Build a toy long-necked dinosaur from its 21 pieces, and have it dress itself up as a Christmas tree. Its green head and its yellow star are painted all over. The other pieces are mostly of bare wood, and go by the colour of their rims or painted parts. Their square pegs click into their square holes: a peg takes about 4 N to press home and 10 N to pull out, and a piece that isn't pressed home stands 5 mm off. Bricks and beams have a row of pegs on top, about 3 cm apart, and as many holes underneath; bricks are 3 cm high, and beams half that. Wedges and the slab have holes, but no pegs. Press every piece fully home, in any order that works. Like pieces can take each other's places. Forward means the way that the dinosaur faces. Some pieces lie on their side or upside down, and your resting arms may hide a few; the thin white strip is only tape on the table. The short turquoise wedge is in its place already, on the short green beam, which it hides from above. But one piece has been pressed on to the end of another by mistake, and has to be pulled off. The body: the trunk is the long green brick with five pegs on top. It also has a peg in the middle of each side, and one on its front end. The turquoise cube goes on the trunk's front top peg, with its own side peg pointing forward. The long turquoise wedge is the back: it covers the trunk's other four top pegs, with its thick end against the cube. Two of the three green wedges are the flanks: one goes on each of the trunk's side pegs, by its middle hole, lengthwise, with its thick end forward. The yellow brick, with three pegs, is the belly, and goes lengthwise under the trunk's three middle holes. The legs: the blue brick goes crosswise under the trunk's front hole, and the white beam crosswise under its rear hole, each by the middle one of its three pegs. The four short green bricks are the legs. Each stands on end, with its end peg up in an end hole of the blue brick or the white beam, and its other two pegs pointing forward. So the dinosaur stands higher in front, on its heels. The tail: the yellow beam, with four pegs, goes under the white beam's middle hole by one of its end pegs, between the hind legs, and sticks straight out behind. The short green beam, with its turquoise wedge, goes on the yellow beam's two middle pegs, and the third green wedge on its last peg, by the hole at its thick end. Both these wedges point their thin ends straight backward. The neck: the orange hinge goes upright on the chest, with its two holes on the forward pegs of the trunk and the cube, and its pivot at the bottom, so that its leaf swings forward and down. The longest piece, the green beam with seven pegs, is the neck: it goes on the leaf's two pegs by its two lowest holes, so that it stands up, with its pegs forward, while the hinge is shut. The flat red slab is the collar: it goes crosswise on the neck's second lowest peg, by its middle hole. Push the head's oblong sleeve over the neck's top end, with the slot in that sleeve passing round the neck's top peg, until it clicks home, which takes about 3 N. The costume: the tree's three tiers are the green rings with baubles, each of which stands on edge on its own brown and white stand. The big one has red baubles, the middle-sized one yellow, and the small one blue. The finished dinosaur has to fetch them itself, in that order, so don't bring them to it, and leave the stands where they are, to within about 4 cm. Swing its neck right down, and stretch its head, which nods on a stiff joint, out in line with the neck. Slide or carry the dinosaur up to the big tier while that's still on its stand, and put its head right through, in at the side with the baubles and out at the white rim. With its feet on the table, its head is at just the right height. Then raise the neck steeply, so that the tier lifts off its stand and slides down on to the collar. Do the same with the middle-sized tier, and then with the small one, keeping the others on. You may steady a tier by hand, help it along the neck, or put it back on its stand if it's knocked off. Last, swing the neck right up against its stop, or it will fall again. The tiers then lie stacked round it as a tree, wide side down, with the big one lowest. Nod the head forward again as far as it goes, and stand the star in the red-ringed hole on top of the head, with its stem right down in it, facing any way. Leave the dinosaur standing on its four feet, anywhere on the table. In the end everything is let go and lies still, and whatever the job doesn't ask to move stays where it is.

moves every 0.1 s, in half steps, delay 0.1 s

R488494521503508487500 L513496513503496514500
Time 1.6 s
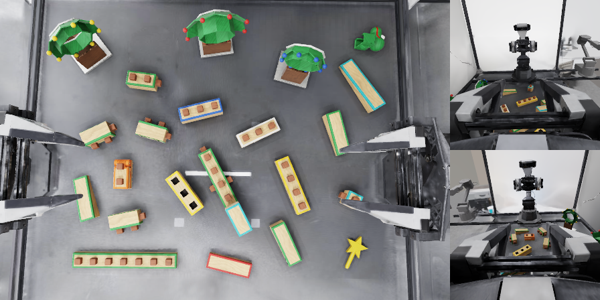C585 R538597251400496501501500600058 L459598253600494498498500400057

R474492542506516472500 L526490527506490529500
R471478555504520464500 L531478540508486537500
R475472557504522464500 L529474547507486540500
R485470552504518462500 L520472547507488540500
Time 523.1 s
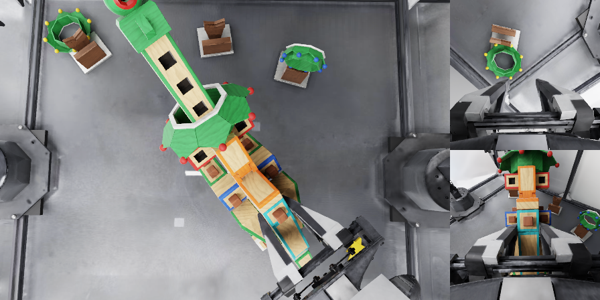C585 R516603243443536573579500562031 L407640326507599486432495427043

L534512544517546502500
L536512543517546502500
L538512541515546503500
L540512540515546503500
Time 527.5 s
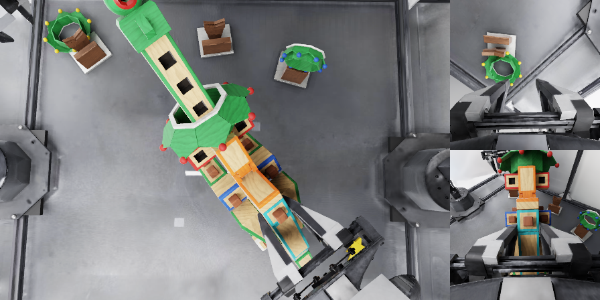C585 R516602243443536573579500562031 L407645319509599492433500426043

L496540519487462497500
L497548523487462497500
L498554527489462496500
L497558525489464496500
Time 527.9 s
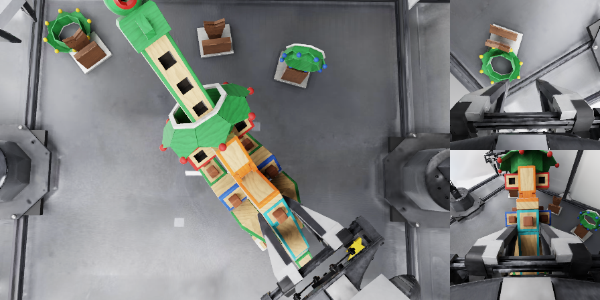C585 R516602243443536573579500562031 L407650323513599490450497413043

L499562515489472498500
L500558508491480498500
L500554502492486500500
L502546500494490499500
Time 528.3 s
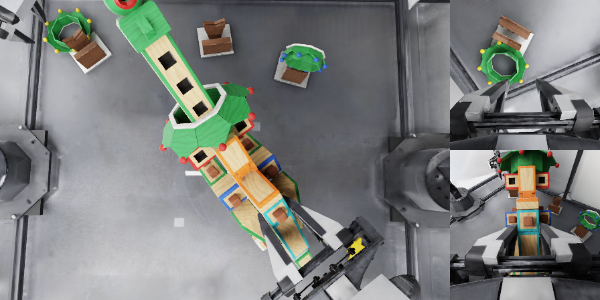C585 R516602243443536573579500562031 L407658325515598489461495408043

L500538498494494499500
L499534496494496499500
L501532494494496499500
L501530494
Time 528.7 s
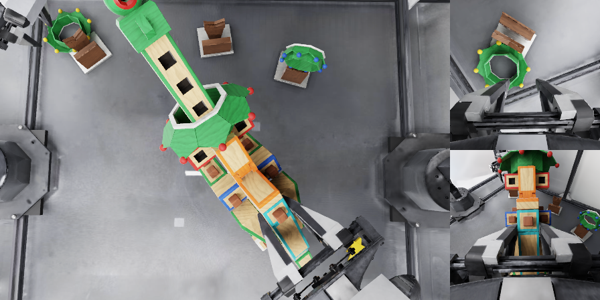C585 R516602243443536573579500562031 L408663325515598488463495407043

L501530494
L501530494
L501524494
L501518496
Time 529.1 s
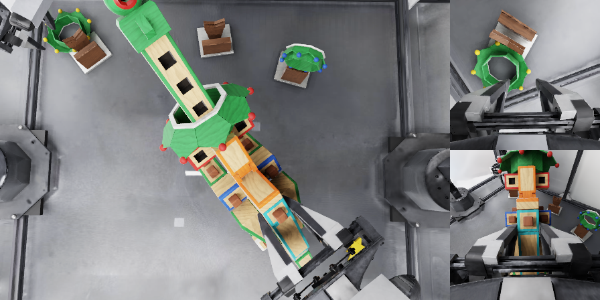C585 R516602243443536573579500562031 L408665324516598488464495407043

L499514494
L499512496
L499512496
L501512496
L501508496
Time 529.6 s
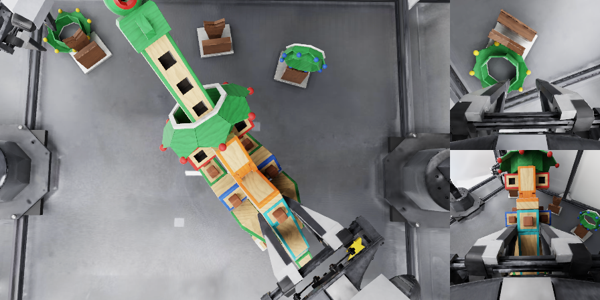C585 R516602243443536573579500562031 L408666324516598487464494407043

L500506498
L500504498
hold
hold
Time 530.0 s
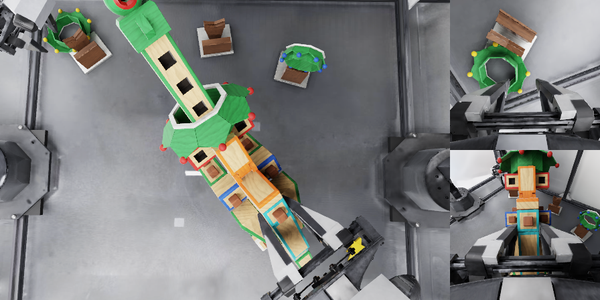C585 R516602243443536573579500562031 L408667324516598486464493407043

hold
L500506498
L500512500
L502516498
L503516497
L503516497
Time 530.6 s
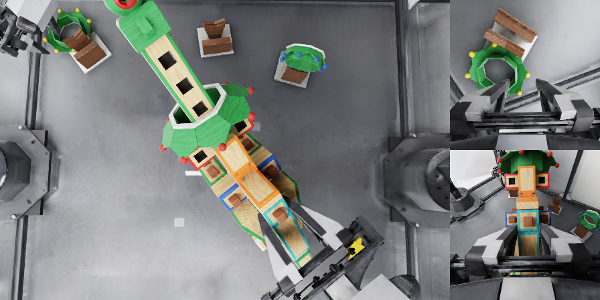C585 R516602243443536573579500562031 L408669324516598486465493407043

L505518497
L505512497
L505512497
L505512497
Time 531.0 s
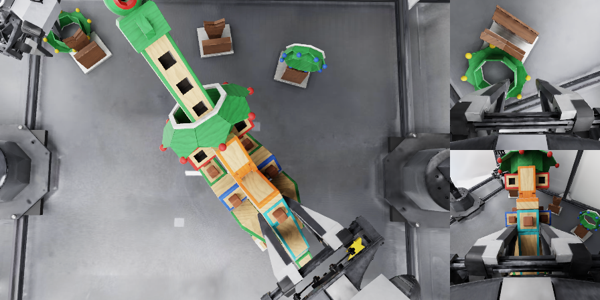C585 R516602243443536573579500562031 L408672323516598486465493407043

L505510497
L503510497
L505514495
L505510497
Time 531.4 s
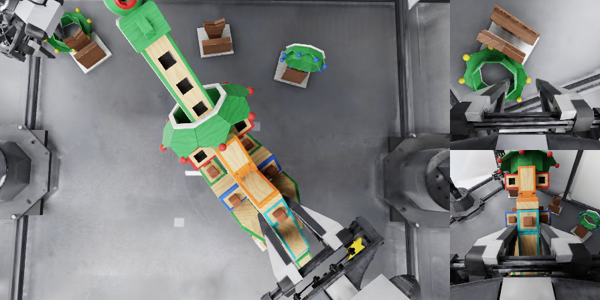C585 R516602243443536573579500562031 L409674323516598486465493407043

L505506497
L503502497
L503500497
hold
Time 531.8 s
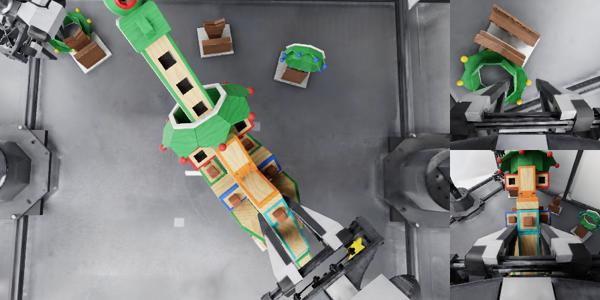C585 R516602243443536573579500562031 L409675323516598486465493407043

hold
hold
L500500500500502500460
L500500498500500500460
L500500500500500500472
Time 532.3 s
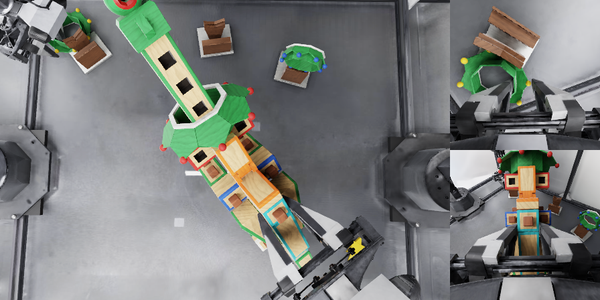C585 R516602243443536573579500562031 L409675323516598486464493407028

L500500500500500500475
L500500500500500500475
L500500502500500500475
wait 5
L494492511
L488484521
L484464532
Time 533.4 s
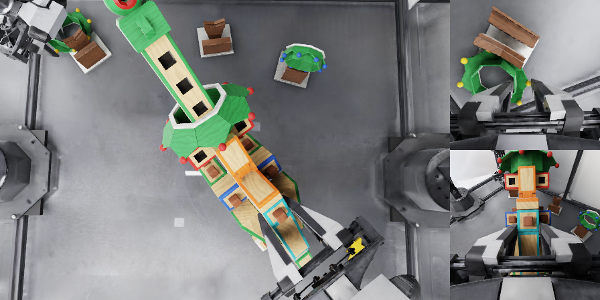C585 R516602243443536573579500562031 L409674323516598485463492407026

L480444539
L479424537
L480408531
L488398521507504505490
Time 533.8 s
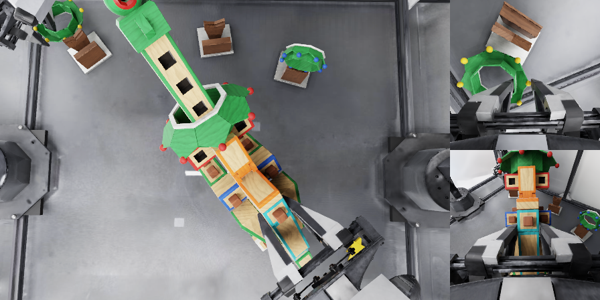C585 R516602243443536573579500562031 L407665327515597483463490408026

L495398513506506511490
L503418503507514521490
L510438498506522527490
L512452499509528533490
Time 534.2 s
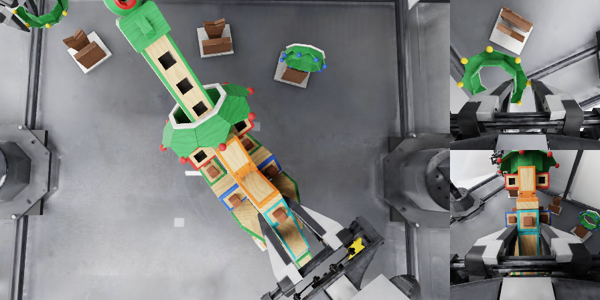C585 R516602243443536573579500562031 L406652327503598483457486411026

L511456504512528534490
L511460504512526536490
L511462504512526534490
L511466502512528534490
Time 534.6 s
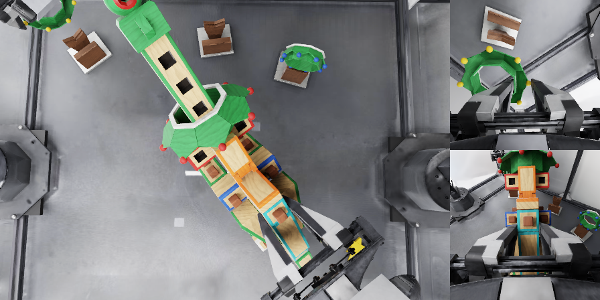C585 R516602243443536573579500562031 L408647325479597488446478419026

L511470502510528537490
L511474502508528537490
L512474499508528537490
L512474499508528537490
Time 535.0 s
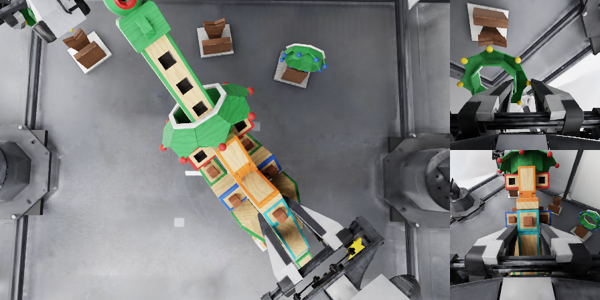C585 R516602243443536573579500562031 L410644324456590496439467428026

L513472501508526537490
L513472501510526535490
L513472501510526537490
L513474501508528537490
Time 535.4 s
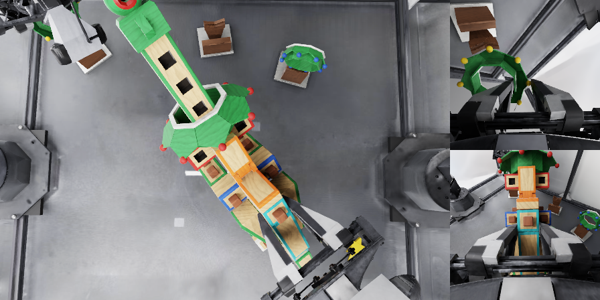C585 R516602243443536573579500562031 L412641323438578508436455438026

L512474499508528537490
L512474499508528537490
L512474497506528538490
L509474496507528540490
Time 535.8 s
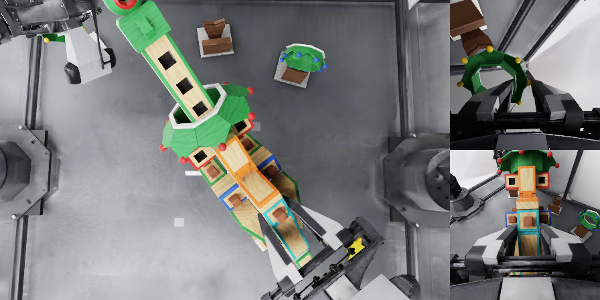C585 R516602243443536573579500562031 L415637322426565520437445445026

L509474494507530540490
L509476494505530540490
L511476495505530540490
L511474495505528540490
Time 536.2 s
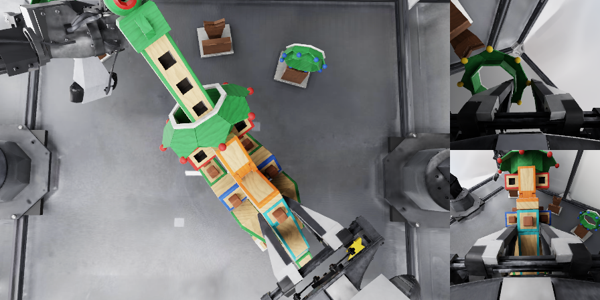C585 R516602243443536573579500562031 L418634320418544537443431456026

L509474496507528540490
L509474496507528540490
L511476495505530540490
L511476494505530540490
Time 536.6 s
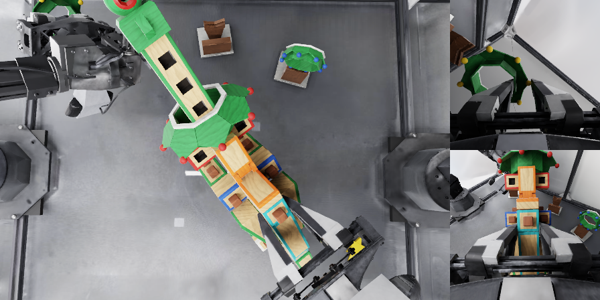C585 R516602243443536573579500562031 L421631319418524552453420463026

L511476495505530540490
L511480495507528540490
L513484495507528540490
L511490495505522532490
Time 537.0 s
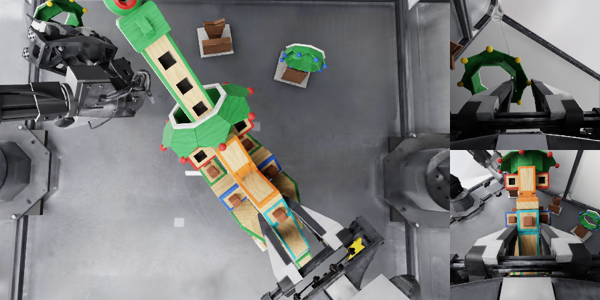C585 R516602243443536573579500562031 L423628318425505565466412467026

L509496496503518524490
L507510496504512518490
L506518499503510516490
L502514500505508511490
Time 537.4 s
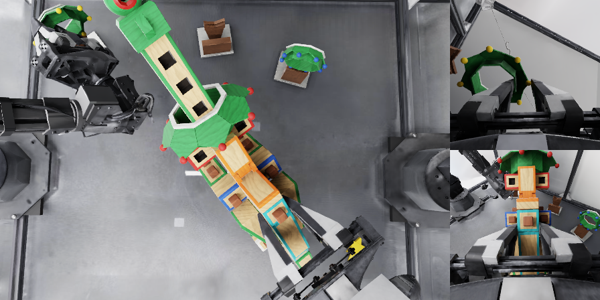C585 R516602243443536573579500562031 L425631317430496571473409469026

L500512502503504505490
L500510502
L498512502
L498514500
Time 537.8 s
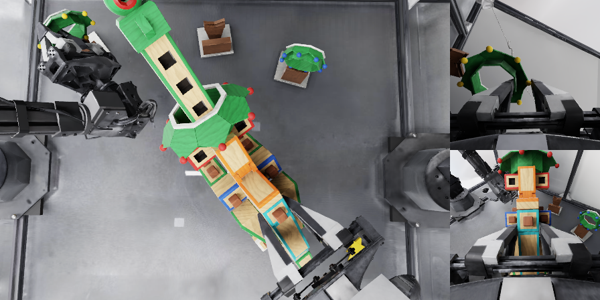C585 R516602243443536573579500562031 L426633317431494572475409468026

L498514500
L498514500
L498506502
hold
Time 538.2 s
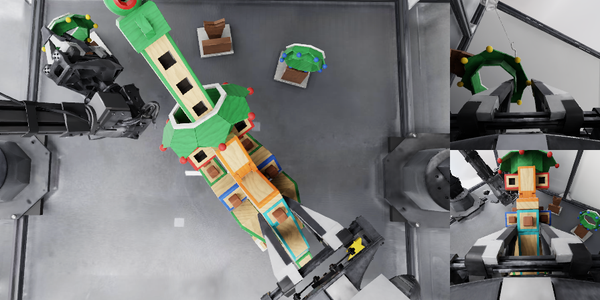C585 R516603243443536573579500562031 L426636317431494572475409468026

hold
L498496500
L498496500
L498496500
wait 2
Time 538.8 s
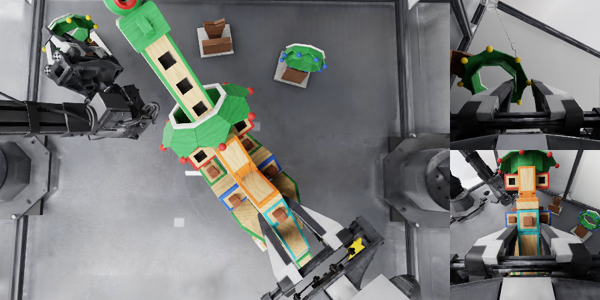C585 R516603243443536573579500562031 L426636317431494572475409468026

hold
L498502500
L498506500
L498510500498500500490
L498512502
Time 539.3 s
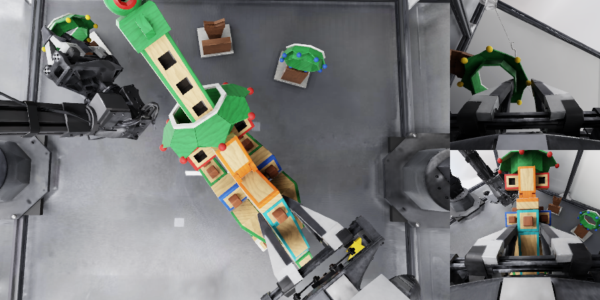C585 R516603243443536573579500562031 L425636317431493572475409468026

L500514502
L500514500
L498514500496500501490
L500514500
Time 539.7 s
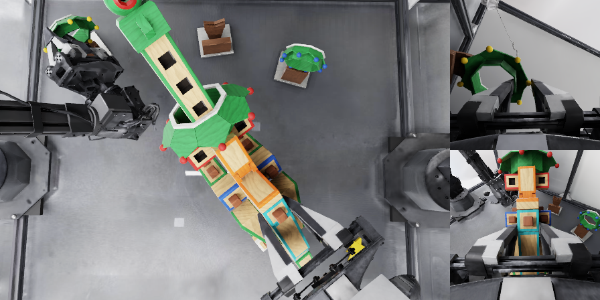C585 R516603243443536573579500562031 L425638317432494573475408468026

L500512500
L498506500
L498504500
L498504500
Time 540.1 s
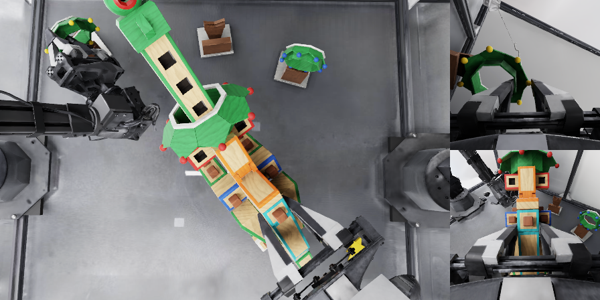C585 R516603243443536573579500562031 L425639317432494573475408469026

hold
L498504500
hold
hold
L500500500
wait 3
L500498500
L502496498
L502498498
hold
L502502498
hold
L502504498
L502506498
L502506498
L500506498
L502504500
L502506498
L502506498
L500506498
L500506498
L502506500
L502504500
L502506500
L500500500
L500496500500500500490
L502496500
L502496498
L503496497
L505496497
L503496495
L503498497
L503500497
L503500497
L503502495
L503504495
L503506497
L503506497
L503506497
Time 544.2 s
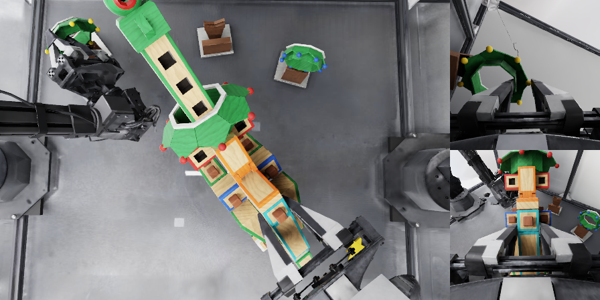C585 R516603243443536573579500562031 L426639317432492573476408468026

L502506498
L502506498
L503506497
L502506498
L502506498
L503506497
L503506497
L502506498
L502506498
L502500498
L502494498
L503490497
L503486497
L502486498
L502488498
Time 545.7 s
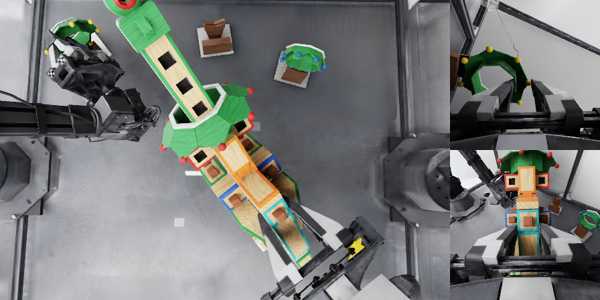C585 R516603243443536573579500562031 L425639316432493573477408469026

L504492499
L506494499
L504496499
L504496499
L504496499
L504494499
L504494499
L504494499
L504494499
L504494499
L504494499
L504496499
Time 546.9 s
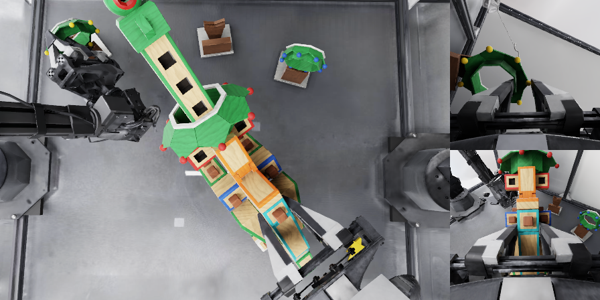C585 R516603243443536573579500562031 L425639316432493573477408470026

L502496502
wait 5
L502502500
L500504500
L500506500
L500506500
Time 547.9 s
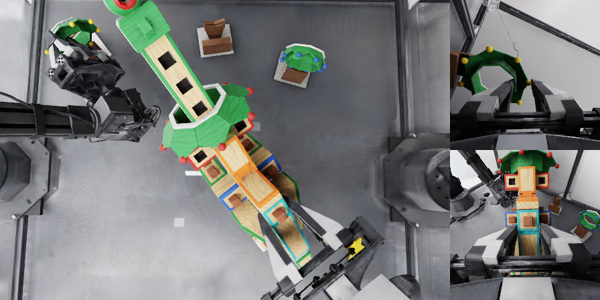C585 R516603243443536573579500562031 L426638316432493573476408469026

L500508500
L500510500
L500510500
L500512500
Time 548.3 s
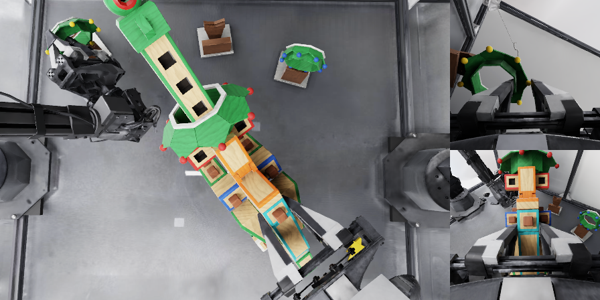C585 R516603243443536573579500562031 L426638316432493573475409468026

L500512500
L498510500
L498510500
L498510500
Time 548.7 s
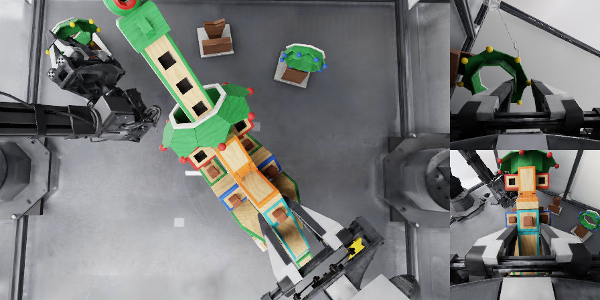C585 R516603243443536573579500562031 L426639316432494573475408469026

L500508500
L498504500
hold
hold
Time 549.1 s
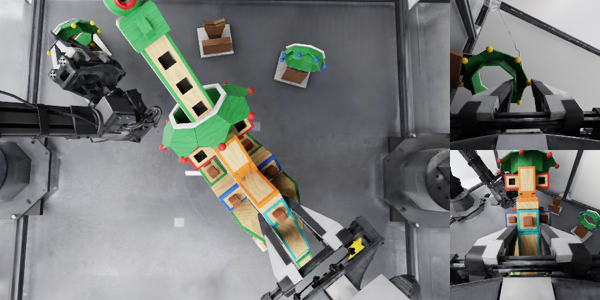C585 R516603243443536573579500562031 L426640316432493573476408469026

hold
hold
hold
L498502500
L496502501
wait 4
L498500500500500500514
hold
hold
L498498500500500500492
L500498500500500500491
